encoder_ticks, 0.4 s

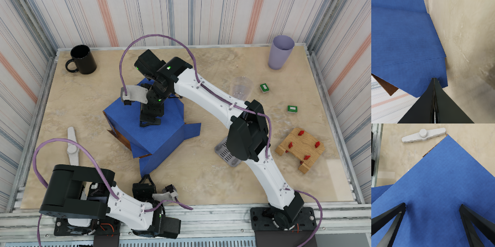R joints 49 134 132 -67 -20 -40, 317 131 159, -2 50 -87, 100 3 0, 90. L joints -97 99 32 -43 -66 -22, 135 126 52, 93 4 -38, -38 -1 -93, 0. Camera -169 -2 936, 50 0 -87, -2 -100 -1
2601,3569,3555,1290,1817,1591,90,943,3171,2409,1558,1292,1796,0

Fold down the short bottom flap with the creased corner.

2601,3573,3531,1294,1825,1588,91,993,3094,2331,1715,1272,1940,0
